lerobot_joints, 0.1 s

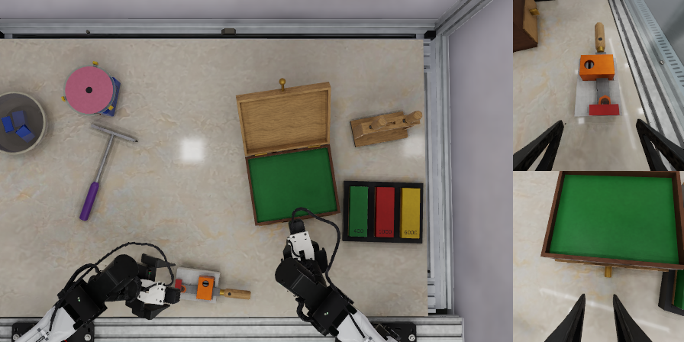R joints 51 77 39 -22 19 31, 239 -199 73, 55 16 -82, 25 -97 -2, 37. L joints -49 81 34 -10 31 39, 136 110 60, -9 -69 -72, -99 12 0, 95. Camera 355 -94 1230, 5 -1 -100, 0 -100 1
{"right_j1.pos": 50.6, "right_j2.pos": 76.9, "right_j3.pos": 39.2, "right_j4.pos": -22.0, "right_j5.pos": 18.7, "right_j6.pos": 31.0, "right_grip.pos": 38, "left_j1.pos": -49.0, "left_j2.pos": 81.1, "left_j3.pos": 34.1, "left_j4.pos": -10.2, "left_j5.pos": 31.2, "left_j6.pos": 38.6, "left_grip.pos": 99}

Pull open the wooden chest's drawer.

{"right_j1.pos": 49.5, "right_j2.pos": 78.6, "right_j3.pos": 39.4, "right_j4.pos": -22.7, "right_j5.pos": 21.7, "right_j6.pos": 34.5, "right_grip.pos": 39, "left_j1.pos": -49.0, "left_j2.pos": 81.2, "left_j3.pos": 33.9, "left_j4.pos": -10.0, "left_j5.pos": 31.0, "left_j6.pos": 38.5, "left_grip.pos": 100}
